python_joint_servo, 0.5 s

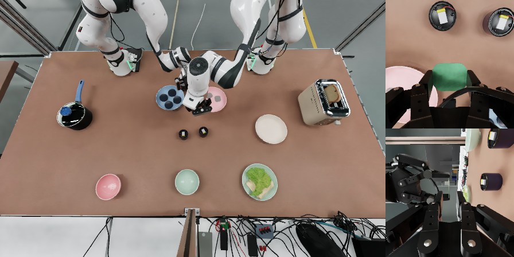R joints 73 35 3 -121 -116 100 -112, 382 30 160, 97 23 0, 0 0 -100, 27. L joints -74 29 28 -100 -15 125 -52, 442 44 170, 0 1 -100, 23 -97 -1, 49. Camera 822 24 940, -33 -1 -94, 0 100 -1
right.servo_j([1.266, 0.611, 0.044, -2.117, -2.030, 1.739, -1.946])
right.gripper.move(0.027)
left.servo_j([-1.284, 0.503, 0.495, -1.750, -0.266, 2.174, -0.915])
left.gripper.move(0.049)

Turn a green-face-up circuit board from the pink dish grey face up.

right.servo_j([1.251, 0.630, 0.015, -2.075, -2.057, 1.776, -1.955])
right.gripper.move(0.026)
left.servo_j([-1.284, 0.503, 0.495, -1.752, -0.266, 2.176, -0.915])
left.gripper.move(0.038)
